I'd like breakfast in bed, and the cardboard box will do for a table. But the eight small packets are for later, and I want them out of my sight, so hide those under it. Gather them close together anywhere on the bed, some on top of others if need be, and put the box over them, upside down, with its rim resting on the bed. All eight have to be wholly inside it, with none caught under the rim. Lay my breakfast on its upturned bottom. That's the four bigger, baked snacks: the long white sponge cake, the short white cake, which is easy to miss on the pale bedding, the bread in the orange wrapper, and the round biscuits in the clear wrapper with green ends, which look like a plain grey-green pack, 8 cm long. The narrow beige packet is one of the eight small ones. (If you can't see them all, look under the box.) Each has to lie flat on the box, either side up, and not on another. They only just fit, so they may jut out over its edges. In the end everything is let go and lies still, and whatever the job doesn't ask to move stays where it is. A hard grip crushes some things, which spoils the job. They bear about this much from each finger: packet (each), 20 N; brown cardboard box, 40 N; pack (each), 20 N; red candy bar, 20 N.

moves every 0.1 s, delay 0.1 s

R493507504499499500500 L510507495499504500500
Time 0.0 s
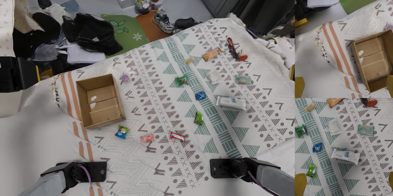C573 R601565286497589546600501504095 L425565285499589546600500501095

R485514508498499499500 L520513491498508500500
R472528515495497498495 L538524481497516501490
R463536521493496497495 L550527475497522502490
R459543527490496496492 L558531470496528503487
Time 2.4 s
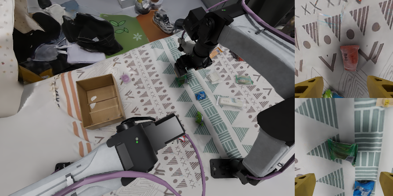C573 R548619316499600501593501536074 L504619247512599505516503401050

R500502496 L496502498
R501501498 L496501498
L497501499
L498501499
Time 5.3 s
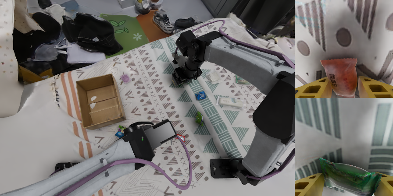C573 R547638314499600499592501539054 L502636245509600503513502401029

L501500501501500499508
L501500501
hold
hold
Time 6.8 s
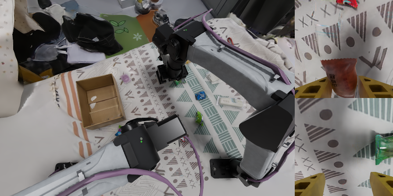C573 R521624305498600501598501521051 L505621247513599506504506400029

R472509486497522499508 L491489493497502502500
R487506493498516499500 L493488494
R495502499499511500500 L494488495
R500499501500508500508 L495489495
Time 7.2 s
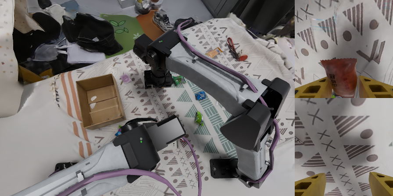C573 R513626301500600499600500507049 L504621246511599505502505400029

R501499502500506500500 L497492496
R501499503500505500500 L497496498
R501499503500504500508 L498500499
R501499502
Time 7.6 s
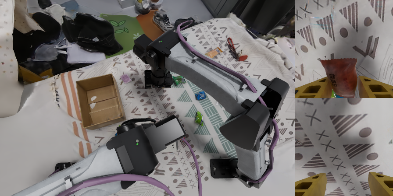C573 R513626301500600499600500504047 L503618245511599503502503400029

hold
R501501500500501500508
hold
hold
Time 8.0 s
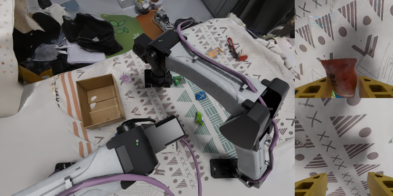C573 R513626301500600499600500502045 L503618245511599503502503400029

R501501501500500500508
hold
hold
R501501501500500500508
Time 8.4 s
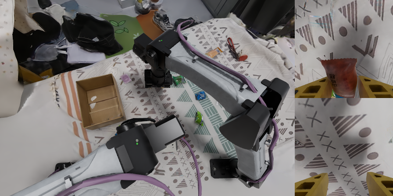C573 R513626301500600499600500502044 L503618245511599503502503400029

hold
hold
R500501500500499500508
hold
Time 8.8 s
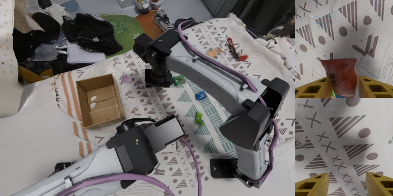C573 R513626301500600499600500502042 L503618245511599503502503400029

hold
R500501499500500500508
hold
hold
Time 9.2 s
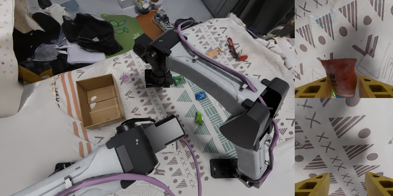C573 R514626301500600499600500502040 L503618245511599503502503400029

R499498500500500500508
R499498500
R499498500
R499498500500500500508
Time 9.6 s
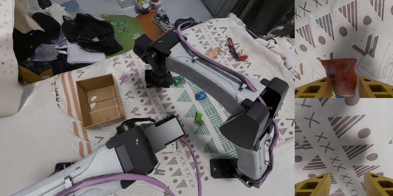C573 R514626301500600499600500502038 L503618245511599503502503400029

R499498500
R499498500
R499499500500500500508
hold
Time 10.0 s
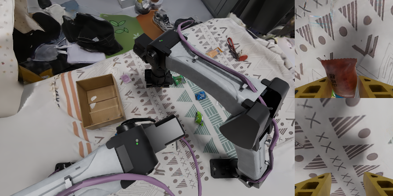C573 R513626301500600499600500502036 L503618245511599503502503400029

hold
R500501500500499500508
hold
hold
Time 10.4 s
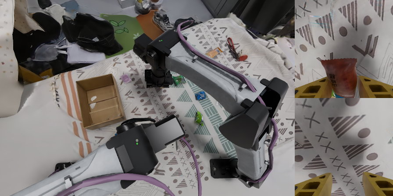C573 R514626301500600499600500502034 L503618245511599503502503400029

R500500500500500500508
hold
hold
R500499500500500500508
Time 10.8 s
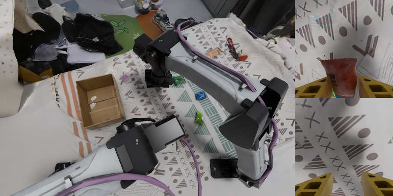C573 R514626301500600499600500502033 L503618245511599503502503400029

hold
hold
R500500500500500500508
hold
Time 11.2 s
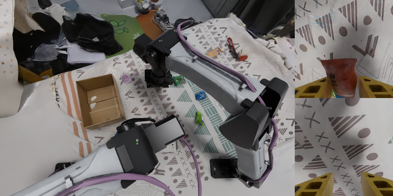C573 R513626301500600499600500502031 L503618245511599503502503400029

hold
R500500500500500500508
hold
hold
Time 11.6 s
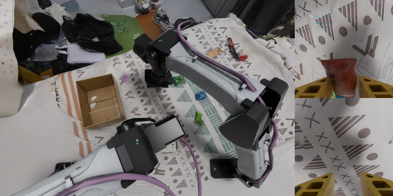C573 R513626301500600499600500502028 L503618245511599503502503400029

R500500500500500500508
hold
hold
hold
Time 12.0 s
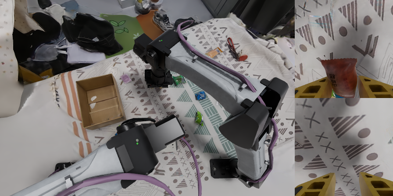C573 R513626301500600499600500502027 L503618245511599503502503400029

hold
R508495504500498499521
R517490508501497498521
R535485517501492495526
R552482524502487491515
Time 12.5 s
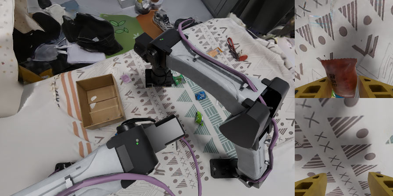C573 R516625302502600498600499504054 L503618245511599503502503400029

R563477529503483488521
R567475530504480486513
R555478523504482489507
R543482517503485492500
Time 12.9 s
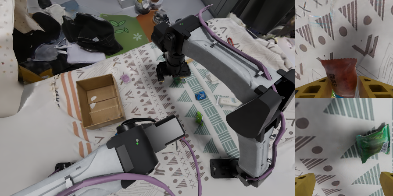C573 R535623312513599499598487518074 L503618245511599503502503400029

R525484508503490496500
R513485502503493498500
R507485499503496499500
R505485499503498500500
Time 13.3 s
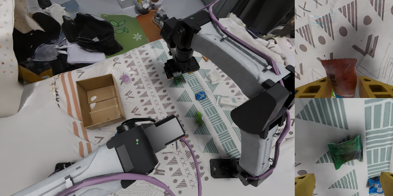C573 R540623314516599500595484525074 L503618245511599503502503400029

R504485500503499500500
R504485499503499500500
R504487500503499500500
R503492499
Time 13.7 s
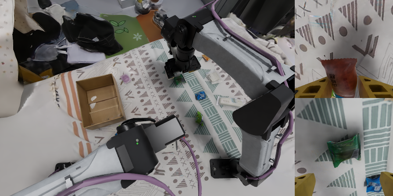C573 R541620314516599503595484526074 L503618245511599503502503400029

R502498500
R501503500
R500504500
R500504500
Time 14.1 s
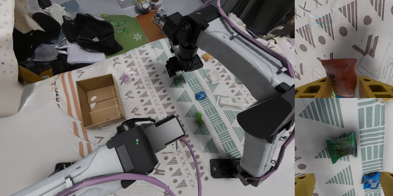C573 R541618314516599504595484526074 L503618245511599503502503400029

R500504500
R500504500
R500504500
R500504500
R500504500
R500504500
R501513500497497505500
R502523500495494509500
R502538501494490516500
R499541506496487523500
R492532510501489521500
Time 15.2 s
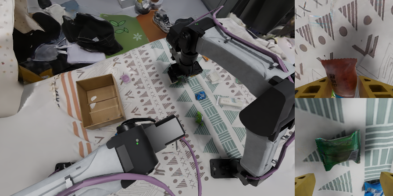C573 R547635310509599490594495534074 L503618245511599503502503400029

R485521515506492517500
R481503517509494513495
R482499514508496509495
R484499512507498507495
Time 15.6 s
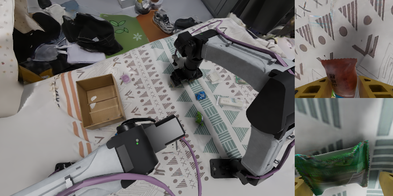C573 R547638311501600491593502538070 L503618245511599503502503400029

R486498511506499506495
R487498509506499505495
R489498508505499505495
R490498507504499504495
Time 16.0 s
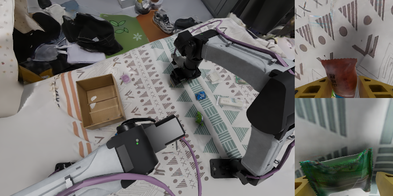C573 R546638313499600494592503538064 L503618245511599503502503400029

R492498505503500503495
R495498502502500501495
R497498499500500501495
R498499498500500500495
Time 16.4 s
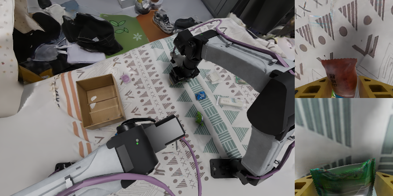C573 R544638315497600497592504539057 L503618245511599503502503400029

R499499498500500500495
R499498498499500500495
R500499498499500500495
R500499498499500500508
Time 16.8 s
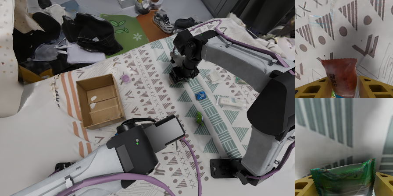C573 R544638315497600497592504539055 L503618245511599503502503400029

R500499499
R500499499
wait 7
R500489500
R500479500
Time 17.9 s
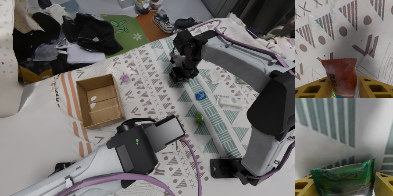C573 R543637314496600497592505539055 L503618245511599503502503400029

R488467495500505500500
R478459488500509499500
R460465477500518499500
R449474469499525499500
